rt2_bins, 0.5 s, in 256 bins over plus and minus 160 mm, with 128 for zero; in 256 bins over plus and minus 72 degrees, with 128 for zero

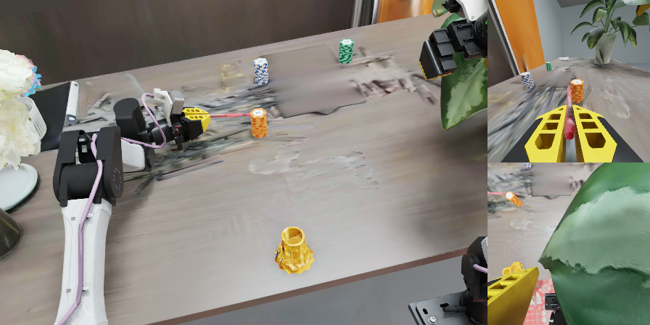R 271 -354 307, 45 0 -89, -1 -100 0, 94. L 560 69 85, 19 -98 0, -98 -19 -1, 7. Camera -242 72 701, 71 -7 -70, -19 -98 -9

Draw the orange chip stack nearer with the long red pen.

0 128 128 128 128 128 128 0 140 146 193 137 139 164 255
